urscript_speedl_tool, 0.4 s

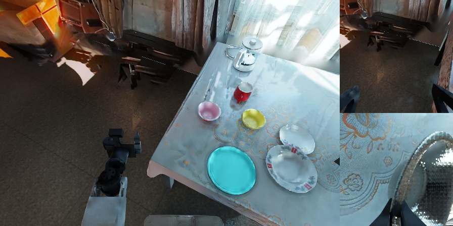R 683 671 154, 39 75 53, 64 -64 44, 8. L -191 619 295, 0 37 93, 100 0 0, 89. Base. Head 0 57. Camera 763, -2 84 54, 100 2 0

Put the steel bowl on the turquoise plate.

speedl(in_tool([0.040, 0.008, -0.028, -0.07, 0.07, -0.07]), a=5) # right
rq_move(255) # right
speedl(in_tool([0.000, 0.000, 0.000, 0.00, 0.00, 0.00]), a=5) # left
rq_move(1) # left
set_base([0.000, 0.000, 0.000])
set_head([0.00, 0.00])
